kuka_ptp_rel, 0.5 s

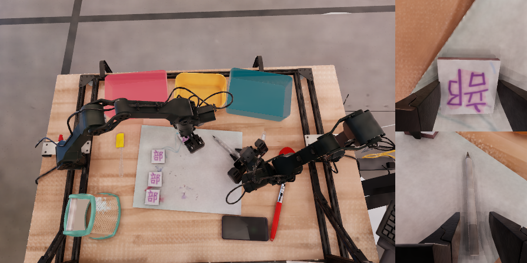R joints 21 101 30 8 46 53, 14 -142 25, 57 55 -61, 71 -71 2, 23. L joints 13 132 98 -57 0 -17, 93 42 18, -1 0 -100, -87 -50 0, 49. Camera -220 -9 972, 33 1 -94, -3 -100 -2

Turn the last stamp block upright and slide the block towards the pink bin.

R: PTP_REL {A1 3.34, A2 0.68, A3 -1.72, A4 4.04, A5 5.84, A6 0.67}
R: GRIP(23.7)
L: PTP_REL {A1 -0.21, A2 -0.14, A3 -0.09, A4 0.19, A5 -0.07, A6 52.31}
L: GRIP(44.2)
